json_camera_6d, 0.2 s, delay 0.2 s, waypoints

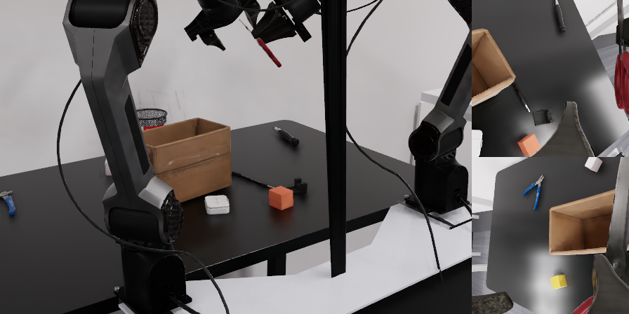R 48 -238 1316, -79 58 18, 52 50 69, 15. L -1 -223 1200, 29 34 90, 84 -53 -7, 61. Camera 531, 0 -94 -33
{"right": {"position": [0.048, -0.238, 1.316], "rotation": [-0.309, -0.641, 0.703, 0.523, 0.503, 0.688], "gripper": 0.015}, "left": {"position": [-0.001, -0.223, 1.200], "rotation": [-0.456, -0.776, 0.436, 0.842, -0.535, -0.070], "gripper": 0.061}}

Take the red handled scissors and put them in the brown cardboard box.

{"right": {"position": [0.039, -0.244, 1.298], "rotation": [-0.270, -0.621, 0.736, 0.479, 0.577, 0.662], "gripper": 0.000}, "left": {"position": [0.032, -0.227, 1.208], "rotation": [-0.446, -0.747, 0.494, 0.830, -0.552, -0.085], "gripper": 0.060}}
